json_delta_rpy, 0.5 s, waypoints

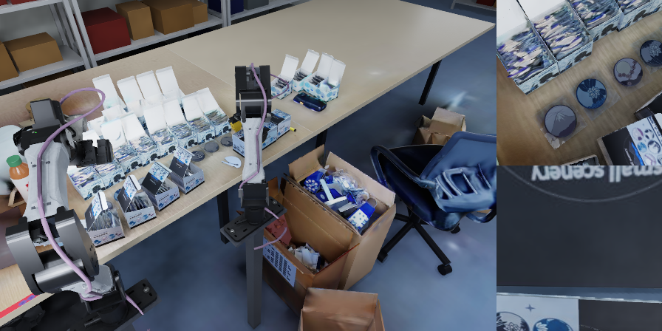R 274 -435 67, 8 2 -100, -99 -7 -9, 94. L 285 108 262, 59 -37 -72, -50 -87 4, 93. Camera -511 230 836, 57 -49 -66, -65 -76 -1

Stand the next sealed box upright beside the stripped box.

{"right": {"position": {"x": -6.3, "y": -0.2, "z": -8.0}, "rotation": {"roll": -0.6, "pitch": 5.4, "yaw": -1.1}, "grip": 1.00}, "left": {"position": {"x": 0.0, "y": 0.1, "z": -0.2}, "rotation": {"roll": -0.1, "pitch": 0.0, "yaw": 0.0}, "grip": 1.00}}
